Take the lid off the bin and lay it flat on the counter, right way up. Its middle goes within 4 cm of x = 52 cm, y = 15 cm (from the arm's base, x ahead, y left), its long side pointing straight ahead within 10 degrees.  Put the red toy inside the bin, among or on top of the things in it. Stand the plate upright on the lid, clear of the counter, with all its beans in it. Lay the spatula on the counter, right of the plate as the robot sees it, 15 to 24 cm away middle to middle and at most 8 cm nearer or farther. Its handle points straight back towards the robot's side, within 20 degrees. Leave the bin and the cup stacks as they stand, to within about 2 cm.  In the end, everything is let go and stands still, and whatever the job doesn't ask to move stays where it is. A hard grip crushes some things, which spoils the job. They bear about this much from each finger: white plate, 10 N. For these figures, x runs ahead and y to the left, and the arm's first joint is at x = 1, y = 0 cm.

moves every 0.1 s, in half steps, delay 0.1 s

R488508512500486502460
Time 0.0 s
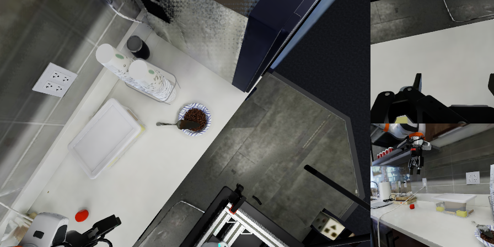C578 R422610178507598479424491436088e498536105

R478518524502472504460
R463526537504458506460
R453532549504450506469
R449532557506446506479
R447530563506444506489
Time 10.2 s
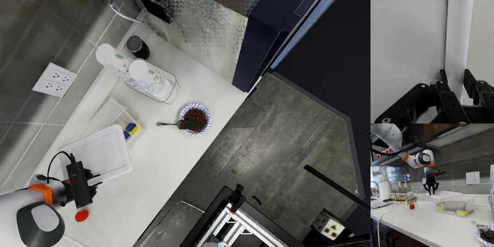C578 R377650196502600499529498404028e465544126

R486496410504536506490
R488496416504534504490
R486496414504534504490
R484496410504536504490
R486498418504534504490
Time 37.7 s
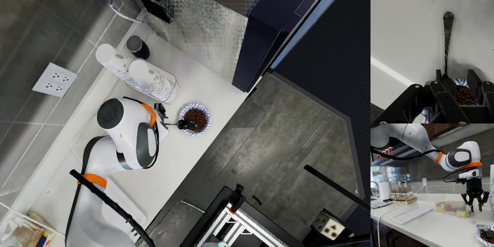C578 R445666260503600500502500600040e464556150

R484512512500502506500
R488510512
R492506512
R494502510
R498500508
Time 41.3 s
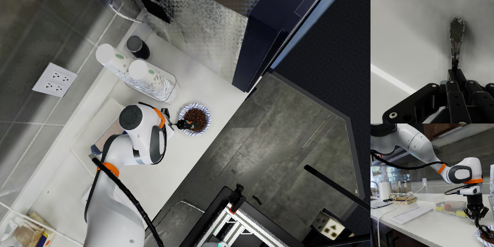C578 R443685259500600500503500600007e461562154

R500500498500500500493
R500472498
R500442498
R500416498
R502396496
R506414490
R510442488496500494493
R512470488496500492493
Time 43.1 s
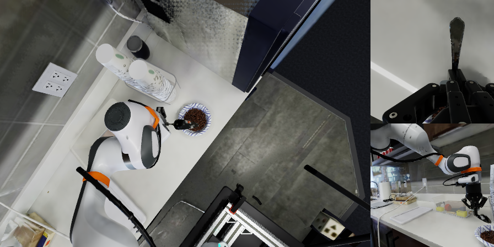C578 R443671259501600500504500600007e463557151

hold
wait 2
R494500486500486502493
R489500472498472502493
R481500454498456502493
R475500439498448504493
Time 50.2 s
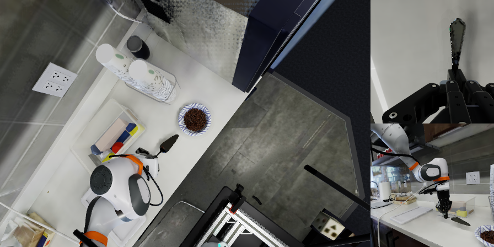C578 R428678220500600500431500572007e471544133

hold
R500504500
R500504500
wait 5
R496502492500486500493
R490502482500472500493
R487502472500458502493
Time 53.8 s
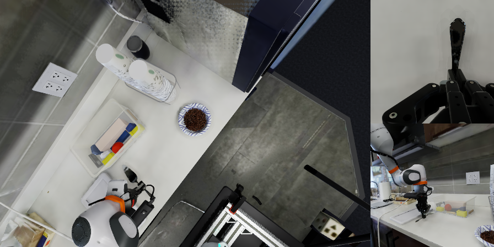C578 R413682183502600499439500421007e476539122

R490524496502486504493
R490526500502492504493
R488526502502494504493
R488526504502494504493
R486524502502494504493
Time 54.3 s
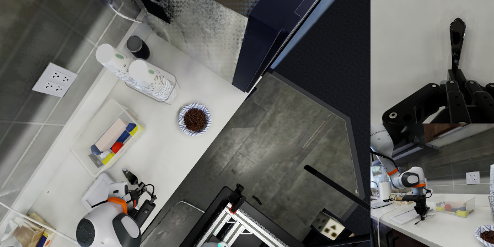C578 R413686181502600499442500418007e474540123

R486520502502496506493
R486514504502496506493
R488510504502496506493
R488506504502496506493
R488504504502496506493
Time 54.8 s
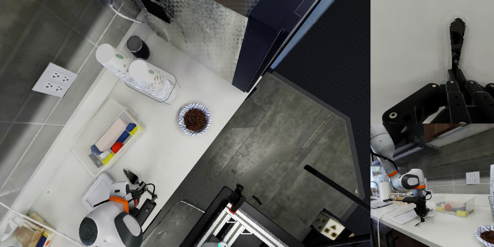C578 R413687181502600499443501418007e473541124

R488506504502496504523
R488508504500496504523
R492506502500498504522
R494506502500500504512
R496504502
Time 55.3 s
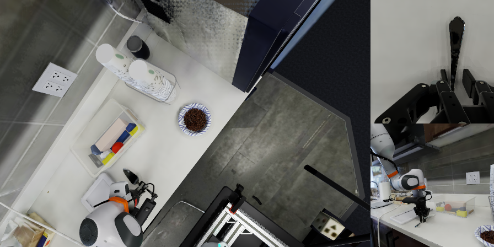C578 R412688181501600500444501417030e472541124

R496504502
R498504502
R498502502
hold
hold
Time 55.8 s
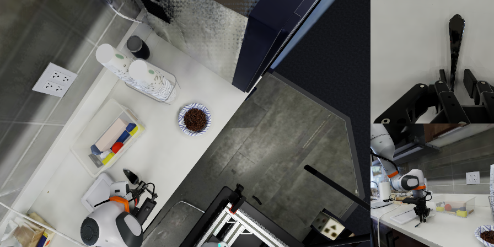C578 R412688181500600500444500417030e472541124

hold
hold
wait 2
R500468500
R502438502
R519420524508498494500
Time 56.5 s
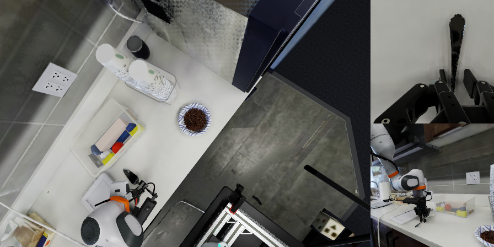C578 R411687182499600500444500417030e474541123

R539410545516498486500
R561428565524498481500
R572452576528500477500
R574474576530502477500
R574486578530502477500
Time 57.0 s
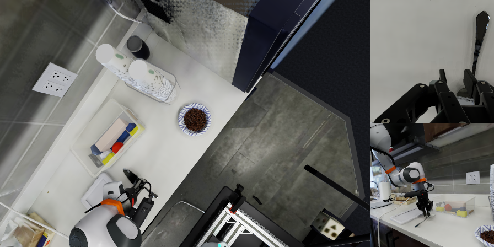C578 R418677193506599514447515416030e480538120

R572490580532502477500
R568492579532502477500
R566494583532502479500
R566494587532502479500
R562494591534502479500
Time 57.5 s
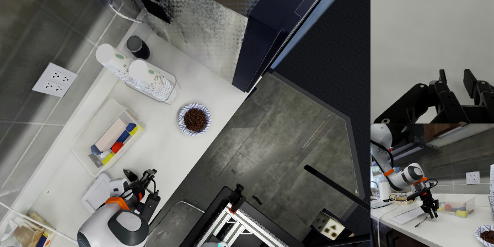C578 R431676205518593532452536420030e481539122

R562494595534502479500
R562492597536502479500
R562492597536504479500
R564490601536504477500
R564488603538502477500
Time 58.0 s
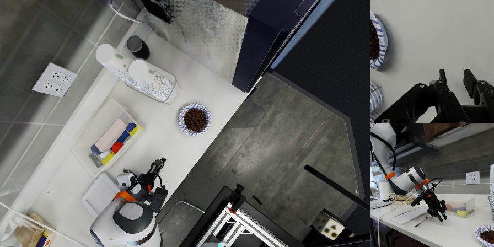C578 R443677221528582550459557429030e478541127

R562486603538502479500
R560486603538500479500
R556486599538500481500
R550484593534500483500
R540484583532500485500
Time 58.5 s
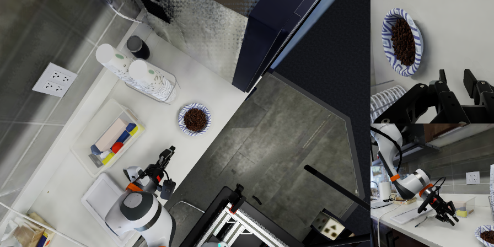C578 R453677233536570562467572439030e475543132

R527482565524502491500
R521482558522500492500
R519480554522500492500
R521478552522500492500
R521480550520500492500
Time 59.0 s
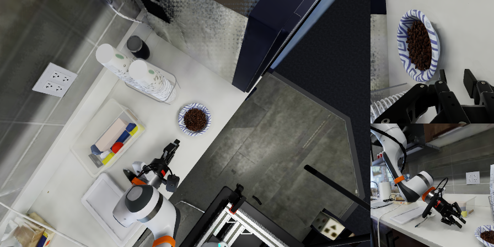C578 R457677239539563567471578445030e472545135

R519480548520500494500
R517480546520500494500
R517478546520500494500
R517478544518500494500
R511478540516498496500
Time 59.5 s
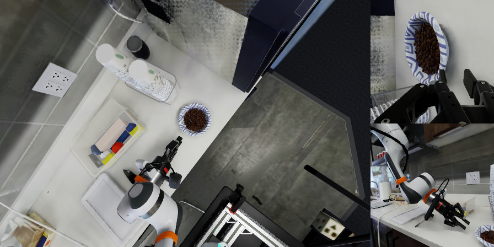C578 R459677242541558570473581448030e471546137

R509478536516498496500
R505478532514500498500
R505478530514500498500
R503478530514500498500
R503478528514500498500
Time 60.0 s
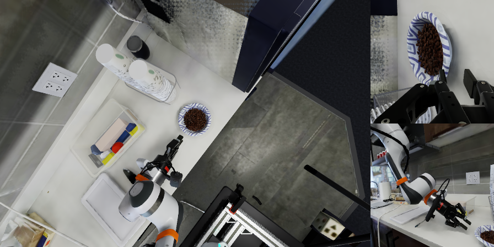C578 R460676244541556572474583450030e470547138

R502482524510500498500
R500488514506500500500
R498494508
hold
hold
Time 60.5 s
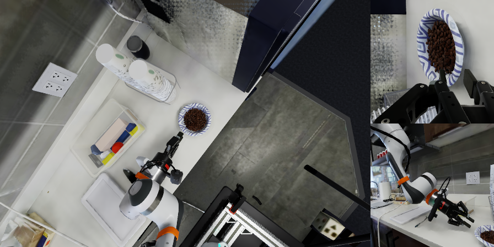C578 R460674247541553574474585454030e470547138

hold
hold
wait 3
R512512498
R522524496
R528534501
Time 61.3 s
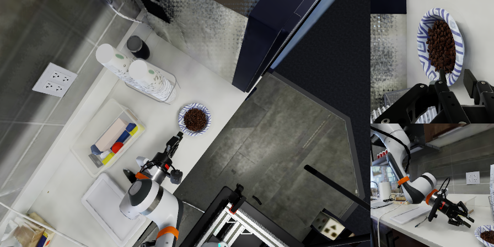C578 R461675247541553574474585454030e469548139

R532540503498502500500
R528538511
R522534518
R515528526
R513526528
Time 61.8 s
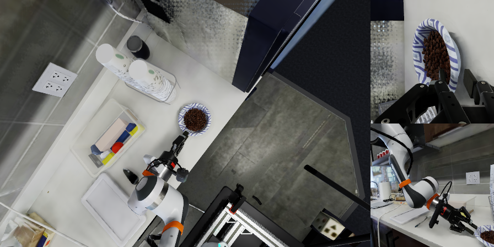C578 R467681249544551574475586455030e467550142

R508522522498500504486
R502518514496500504486
R498514506496498506489
R496512504496498506500
R496508502496498506500
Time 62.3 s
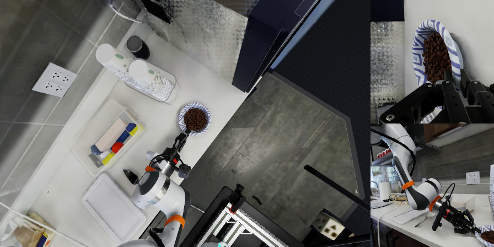C578 R467682251544551574475586456016e466552144

R498508502496498506500
R500508502
R500506500
hold
R496502498
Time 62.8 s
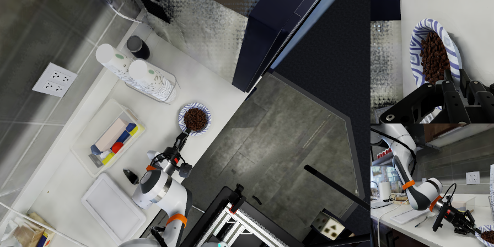C578 R468683252542553574473585454016e466552145

R498504504
R502506508
R506510514
R510512516
R508510512502500498500
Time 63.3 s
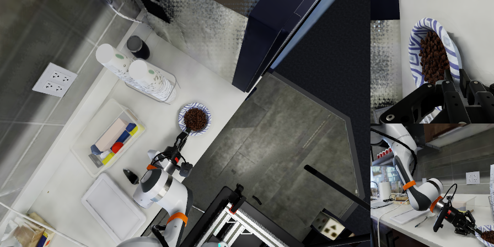C578 R468684253542553574473585454016e466553146

R504506508504500496500
R500502504506500494500
R500502502508502494500
R502500502510502492500
R502500502510502492500
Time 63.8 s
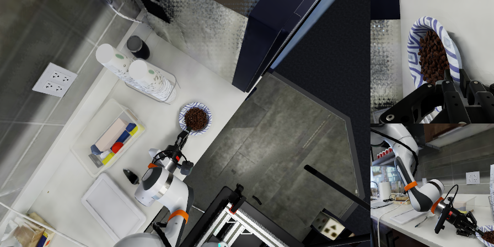C578 R468684254542551575474586456016e465554147

R502500500508502492500
R502500500506500494500
R502490500506500494500
R502478500506500494500
R502462502504502496500
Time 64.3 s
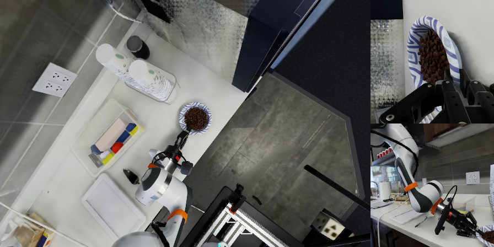C578 R468684254543549576475587457016e465554147

R504446502
R506440502
R508438498
R510448494
R512462490
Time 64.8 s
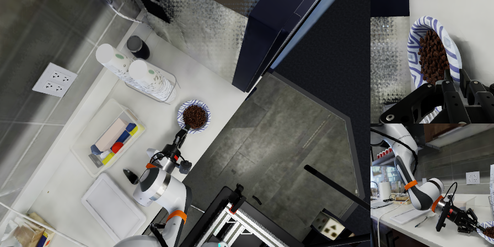C578 R467679257542548577475588459016e466553146

R514472486498502494500
R514478482498504494500
R514480482498504494500
R514478484498504496500
R512478486
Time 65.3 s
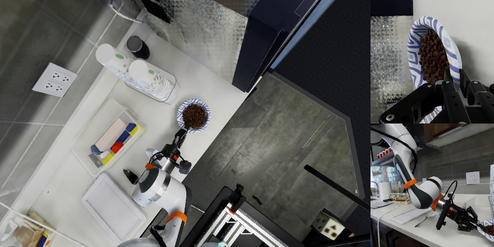C578 R468678256543548577476588459016e467551144

R508482488
R502488492
R500496496
hold
R500504502
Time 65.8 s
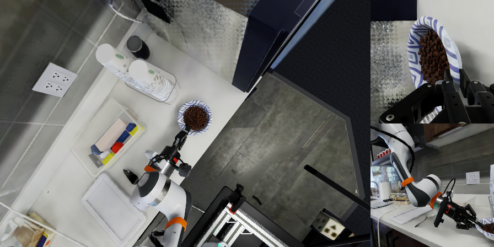C578 R469675254544548576476588459016e468550142

R500504504
R500504504
R500504504
R498504504
R498504504
R498504504
R498504504
R480504482500496500500
R461502457
R461500455
R453496439500494500500
R449488429500494502500
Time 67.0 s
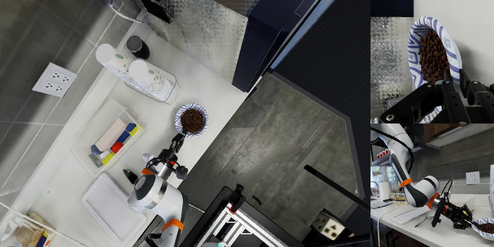C578 R463677249542548577479588457016e467549140

R446484419500492504500
R459480431500494504500
R459478429500494504500
R458478425500496504500
R452480419500494504500
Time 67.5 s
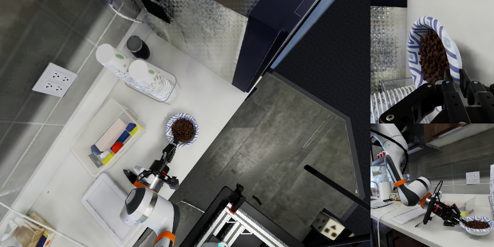C578 R453677237539549578480587456016e467546135

R459482433500494504500
R459482431500494502500
R457480429500494502500
R452480421500492502500
R459480433500494502500
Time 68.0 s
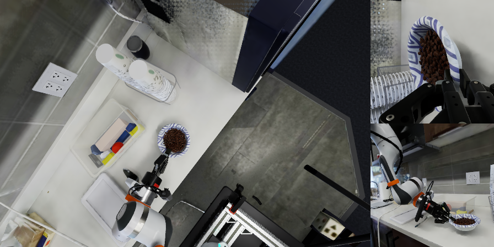C578 R444676226535550579481587454016e468544130

R459480433500494502500
R457480431500492502500
R452480423500492502500
R461480437500492502500
R459480435500492502500
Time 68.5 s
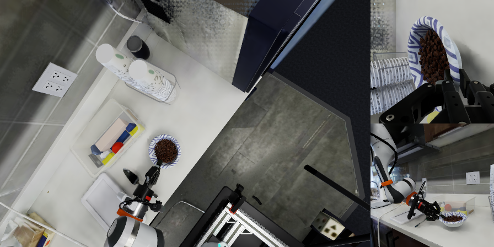C578 R434676213531551580482586452016e468543125

R457480433500492502500
R452480425500492502500
R461480439500492500500
R459480437500492500500
R457482435500492500500
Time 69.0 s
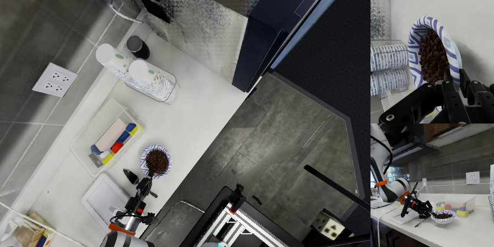C578 R426675202527552581484586451016e467542121

R451482429500492500500
R461482441500492500500
R457482441500492500500
R455480439500492500500
R447480431500492500500
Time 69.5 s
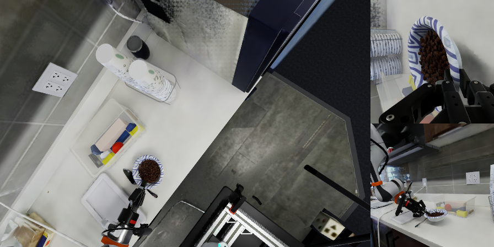C578 R416675189524553582486585449016e466542117

R455480445502494500500
R451480445502494500500
R447484443502494500500
R439486435500492500500
R449488449500494500500
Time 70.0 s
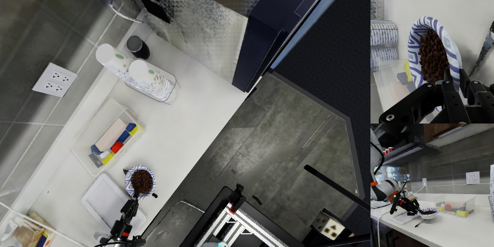C578 R408673177520553582488585448016e464542114

R447492447500494500500
R445494445502494500500
R437496435502492500500
R447498447502494500500
R443498445500494500500
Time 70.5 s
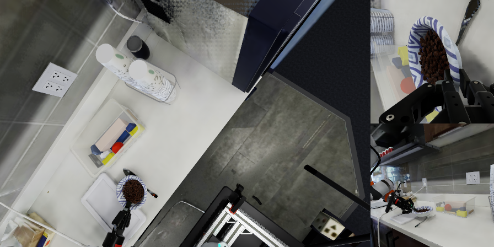C578 R399673166516553583490585448016e461542111

R441498443500494500500
R435498435500494500500
R445496447
R443498445502494498500
R439498441502494498500
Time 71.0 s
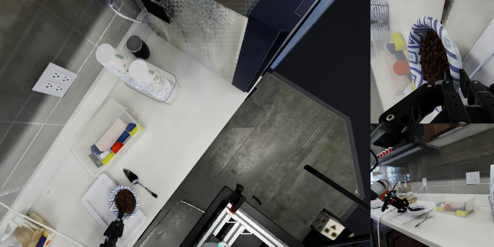C578 R391673155513554583491584447016e457544109

R433498433500494498500
R445498447
R443502445500494500500
R443506447500494500500
R445508447
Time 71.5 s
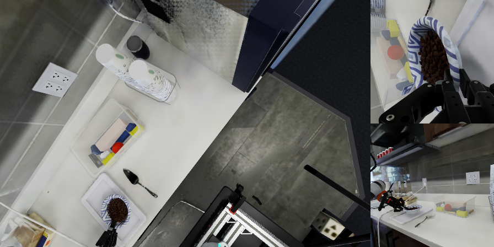C578 R381674143509554584494584446016e452547106

R449508449500496500500
R461506463
R470514477
R478518488
R482522494
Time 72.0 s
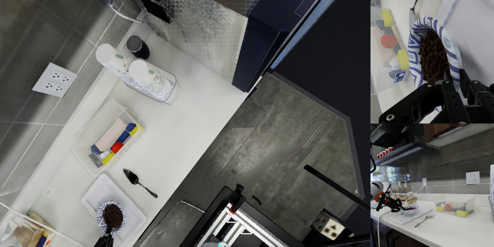C578 R376676137507555584496584446016e447550105

R484520494
R484518494
R484516494
R482514494
R482514496504500504500
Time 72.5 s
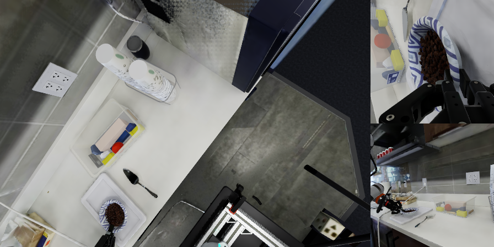C578 R376681136509555583497583445016e444552105

R482508498504500506500
R484502498504500506500
R484498500504500506500
R484498500504498506500
R484498500502498506500
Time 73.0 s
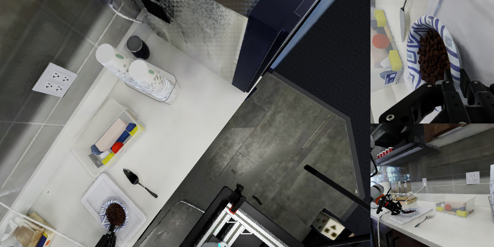C578 R375682136509555583497584445016e443553105

R484498500502498506500
R486500500502498506500
R488500502
R494502502
R496502500
hold
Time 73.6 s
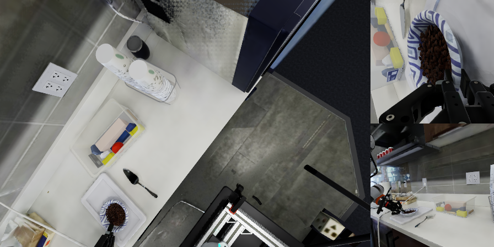C578 R373682136507554584495584446016e442554105

hold
hold
hold
R502498502500500500513
R502498502500500500513
R502498502500500500510
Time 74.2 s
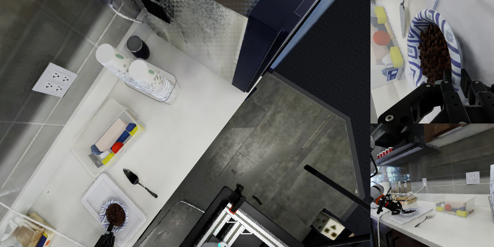C578 R373682136507554584495584446029e442554105

hold
R502494496
R500488492
R500476476
R501466464
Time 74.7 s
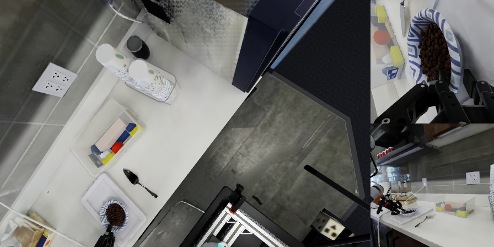C578 R373681135506554584495584446030e442553104

R501456454
R505448448
R509428446
R511408448498504496500
R511400454498504494500
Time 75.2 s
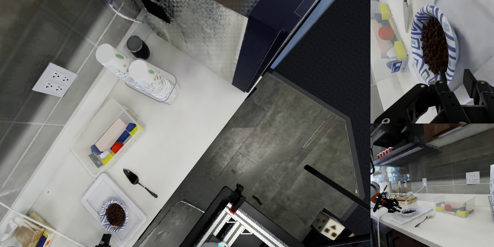C578 R371674126505553585494585447030e445552102

R513400462496504494500
R514428476496502494500
R516456488496502494500
R518478494496502494500
R520492498496504492500
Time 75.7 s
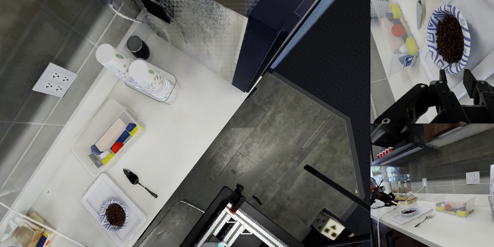C578 R370662122504553585493585448030e451548100

R522494498496504492500
R520494498496504492500
R516492498498502494500
R510492500
R506492500
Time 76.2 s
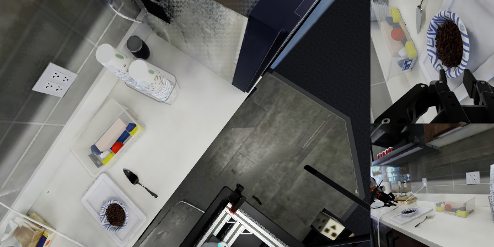C578 R372662121507554584495584446030e451547100

R504496500
hold
hold
hold
hold
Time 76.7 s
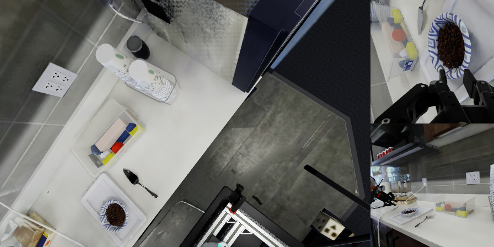C578 R372661121508554584496584447030e452547100

hold
hold
hold
hold
hold
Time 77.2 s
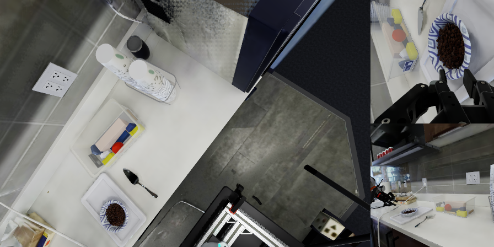C578 R372661121508554584496584447030e452547100

hold
hold
hold
hold
hold
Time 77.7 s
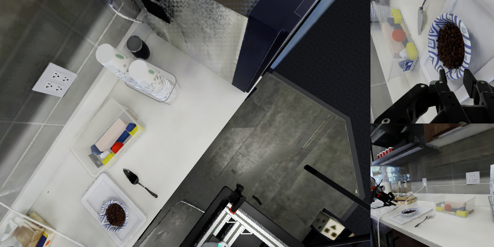C578 R372661121508554584496584447030e452547100

hold
hold
hold
hold
hold
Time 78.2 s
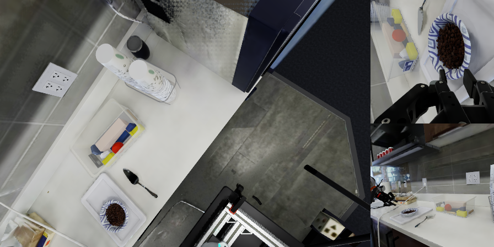C578 R372661121508554584496584447030e452547100

done
